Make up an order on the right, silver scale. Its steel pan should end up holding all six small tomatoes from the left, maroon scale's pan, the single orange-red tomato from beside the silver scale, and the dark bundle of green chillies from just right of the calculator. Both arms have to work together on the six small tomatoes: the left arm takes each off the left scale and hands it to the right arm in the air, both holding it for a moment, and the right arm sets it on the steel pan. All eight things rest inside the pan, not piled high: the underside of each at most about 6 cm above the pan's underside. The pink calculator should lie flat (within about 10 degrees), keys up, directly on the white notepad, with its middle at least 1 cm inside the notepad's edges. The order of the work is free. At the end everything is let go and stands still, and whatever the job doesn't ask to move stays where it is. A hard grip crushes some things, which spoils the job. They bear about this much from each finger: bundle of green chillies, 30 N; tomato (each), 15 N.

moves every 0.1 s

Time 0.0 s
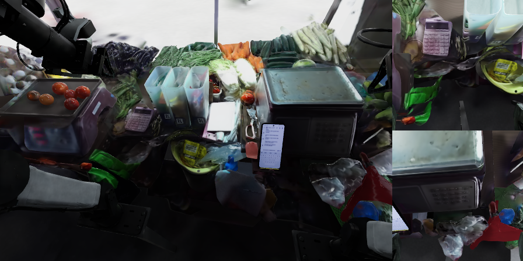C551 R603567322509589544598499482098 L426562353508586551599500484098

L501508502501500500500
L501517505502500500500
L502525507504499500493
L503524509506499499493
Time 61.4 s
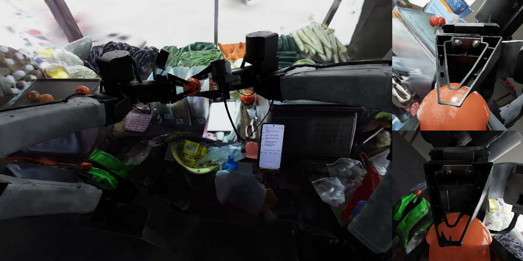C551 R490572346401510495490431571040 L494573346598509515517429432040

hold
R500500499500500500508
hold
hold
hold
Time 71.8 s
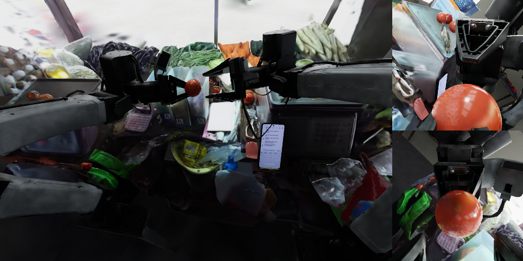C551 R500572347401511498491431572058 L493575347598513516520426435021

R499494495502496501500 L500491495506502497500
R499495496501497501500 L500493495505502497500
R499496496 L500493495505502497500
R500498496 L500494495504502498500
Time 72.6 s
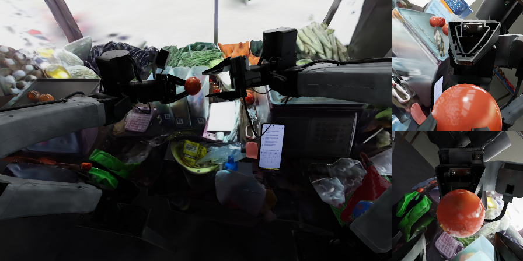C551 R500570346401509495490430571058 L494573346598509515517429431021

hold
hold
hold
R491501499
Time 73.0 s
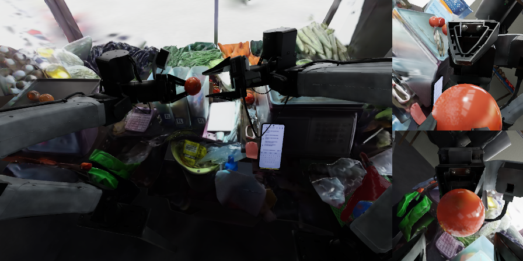C551 R500571345401510495490430571058 L494573346599509515517429431021

R482501499
R476501499
R475501503
R482501507500504500495
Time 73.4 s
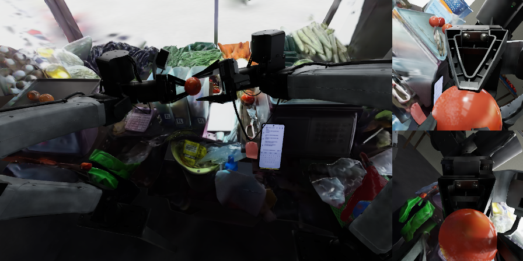C551 R492571343401510491487431571057 L494573346599509515517429431021

R487500508500504500495
R493500508501504500495
R496500508501504500500
R499501508501503500500
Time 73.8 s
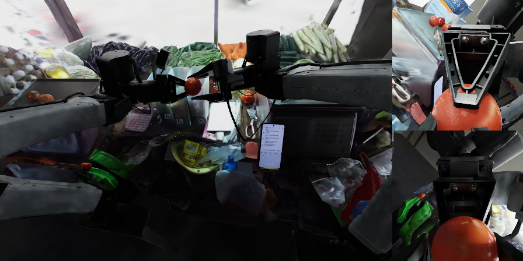C551 R490571343401510492488431571052 L494573346599509515517429431021

R499501507500503500500
R499501507
R500501506500503500500
R500501505
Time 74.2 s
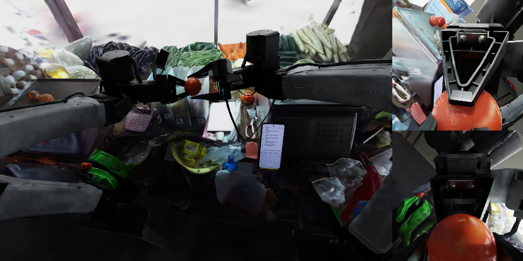C551 R490571344401510494488431571052 L494573346598509515517429431021

R500500504
R500500502
hold
hold
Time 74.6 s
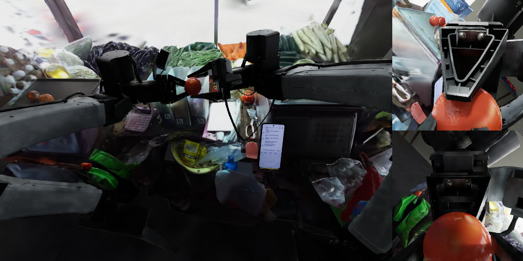C551 R490571345401510495490430571052 L494573346598509515517429431021

R501500500500500500495
R501500500500500500495
R500500500500500500495
R500500500500500500495
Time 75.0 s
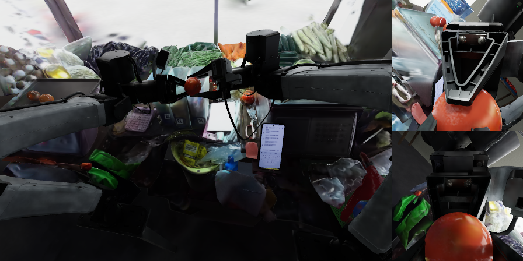C551 R490571345401510495490430571045 L494573346598509515517429431021

R500500500500500500495
R501500500500500500495
R501500500500500500495
R500500500500500500495
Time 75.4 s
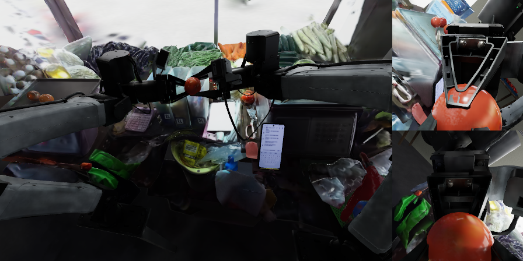C551 R490571345401510495489431571039 L494573346598509516518429431021

R500500499
hold
hold
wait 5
L500500499500501500525
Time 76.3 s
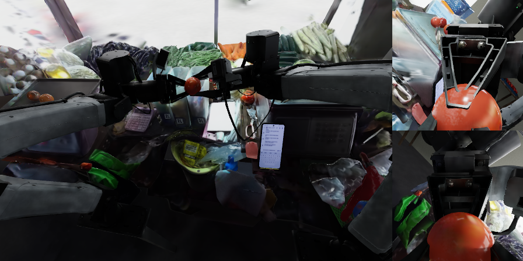C551 R490571345401510495489431571039 L494573346598509516518429431021

L500500499500501500525
L500500501500500500514
L499500503
L499500503
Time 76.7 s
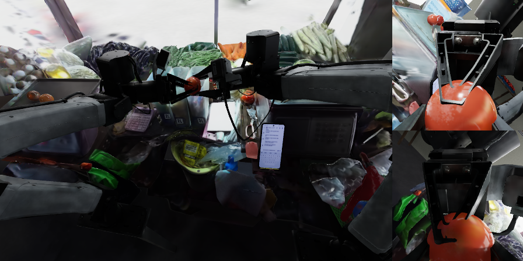C551 R490571345401510495490430571039 L494573345599509513516429431045

L499500503
R509499500 L489499502
R517498501 L479498500
R533496500499501500500 L461496496500498501500
R550492501498504499500 L446496493500497502500
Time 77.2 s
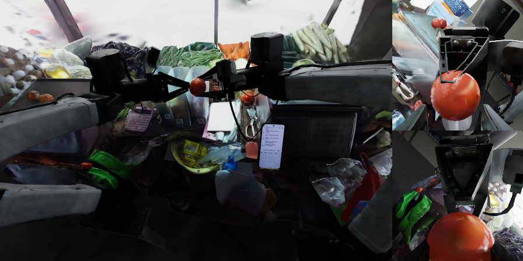C551 R495573347401511498491433573039 L486571346598509518519430431045

R561488501493514497500 L445501492499496506500
R563487501487523495500 L451506493498495509500
R559491501482531493500 L454507498497491513500
R556496506477536492500 L451510501497486517500
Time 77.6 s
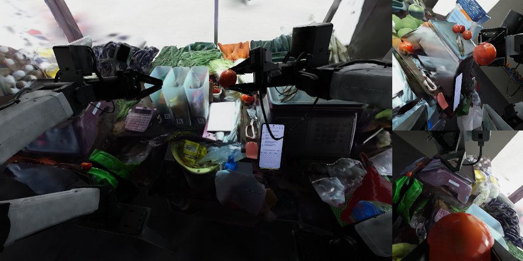C551 R516568348404516521508440580039 L468569348594517530534434432045

R555503510474540492500 L437514505497477524500
R557508513471542492500 L426517509497470529500
R560512514470543492500 L416520511495467534500
R562513515469544493500 L413520511494467536500
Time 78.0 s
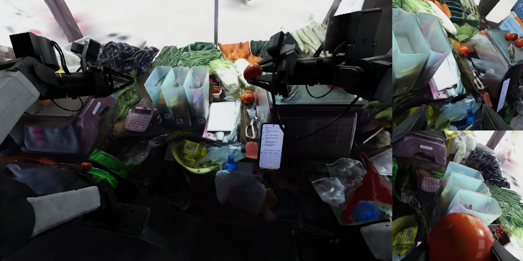C551 R533569351421532552538458583039 L444569354571539558569450448045

R564512515470545495500 L410521512490470536505
R565507514473545496500 L408522513487472535505
R567505513474546498500 L406522513483476535500
R568505513475546499500 L405520510481478534500
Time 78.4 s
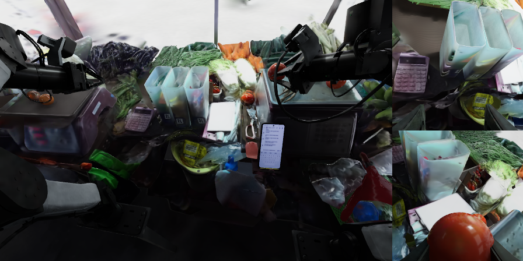C551 R552572355450552570570477567039 L416572361534563570594476476050

R568507513477546502500 L404517508478482534500
R568511515477546503500 L403517505475484532500
R564516514478544505500 L404516503472486531500
R560515513480542505500 L405516500471486530500
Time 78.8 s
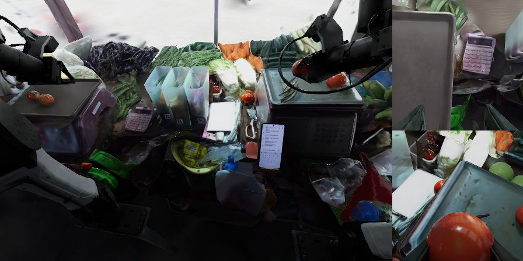C551 R572575360481567572594490534039 L386574368500581558600505494050

R553511510483537505500 L415519497473488526500
R548507509486533505500 L424522495476489522500
R540505507489528504500 L441527494482492515500
R534504505490524504500 L454529497487494510500
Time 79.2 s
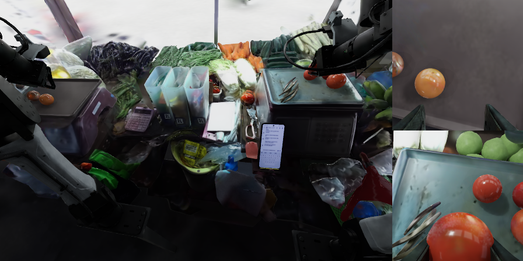C551 R585578364499576565600498504039 L365580370478589540597524500050

R526503502492519503500 L466528499492496506500
R522501502494516502500 L472525503496497504500
R514500500496510501500 L480518502498498503500
R509499500498506500500 L487515500498498501500
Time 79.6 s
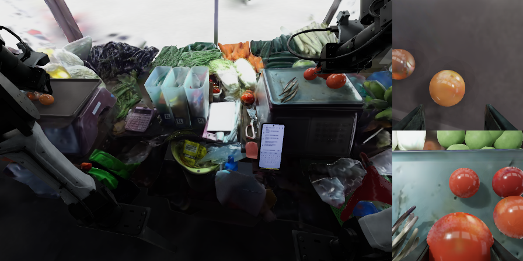C551 R590579364506580560599500490039 L358585371473589538596529500050

R506498500499503500500 L492512498497498500500
R505497501 L494511498497498500500
R505496502 L494512497497498499500
R504496502 L495511497497498499500
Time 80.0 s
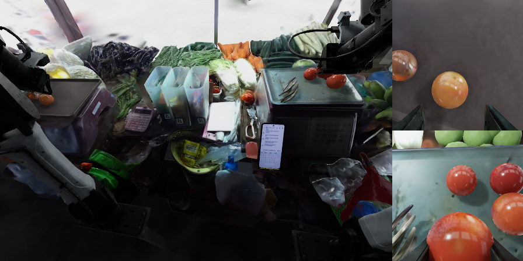C551 R591579364507580559599500488039 L357585371473589537596529500050

R504496502 L496510497497498499500
R502498501 L497508497
L499504498
hold
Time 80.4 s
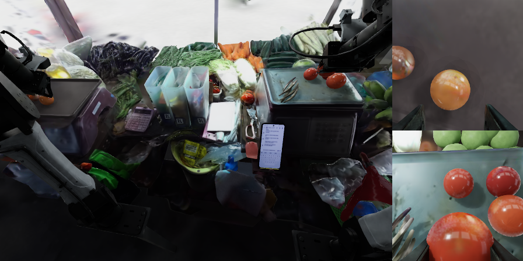C551 R592579364507580559599500487039 L356588370473590535596529500050

hold
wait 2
R500510505 L497508503
R501520509 L493516505
R501530513 L490522507500499500500
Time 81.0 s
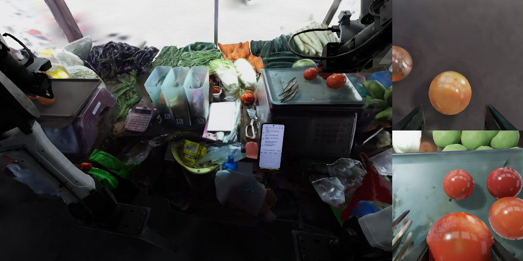C551 R592581365508580559599500487039 L355591371473590534596529500050

R502538515 L489523509
R502534515 L490515509502499501495
R502526515 L492508508503499501495
R501515512503500499500 L494501505503499501495
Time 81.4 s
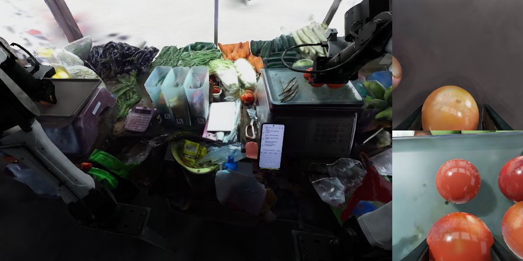C551 R592591368507582557599500487039 L353597372473590533596528501045

R501510509503500499500 L497499504
R500507505 L499499503
R500507503 L500500502
R499507501
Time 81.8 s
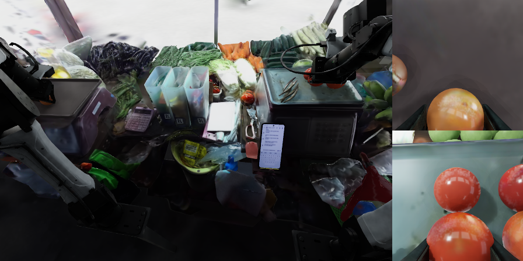C551 R593592370508580559599500487039 L352596373472590534596529502044

R499507501
R499507500
R499508500
R499507500
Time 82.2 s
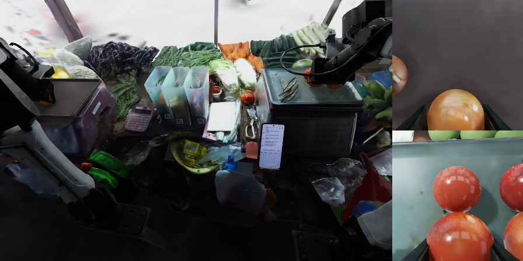C551 R593593370508580559599499487039 L352596373472590534596529502044

R499504500
hold
hold
R499499500500500500519 L501500501500500500495
